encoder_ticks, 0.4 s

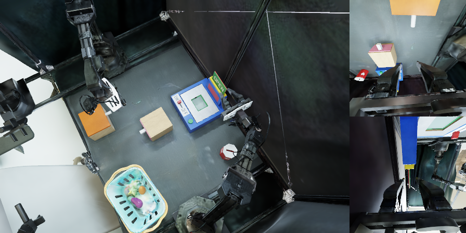R joints -62 24 11 100 60 55, 378 -53 213, 2 99 -17, -100 2 0, 30. L joints -17 -4 13 11 84 69, -39 152 202, 21 1 -98, -4 100 0, 44. Camera -33 -301 1193, 15 26 -95, 86 -50 0
1340,2318,2171,3183,2730,2678,30,1859,2000,2198,2175,3007,2830,44

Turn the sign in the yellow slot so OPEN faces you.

1263,2257,2240,3138,2785,2683,30,1859,2000,2198,2175,3007,2830,45
